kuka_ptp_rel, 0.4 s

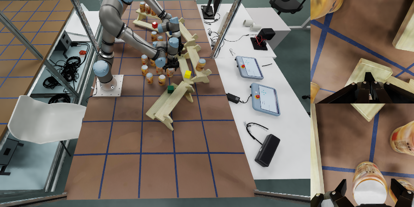R joints 90 -68 108 -132 -91 83, 563 -245 52, 0 0 -100, -99 -12 0, 88. L joints -105 -128 -92 -27 72 -141, 669 -29 58, 26 -39 -88, 84 54 1, 0. Camera 428 -1130 1005, -1 49 -87, 100 0 -1

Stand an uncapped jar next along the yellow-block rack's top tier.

R: GRIP(88.4)
L: GRIP(0.3)
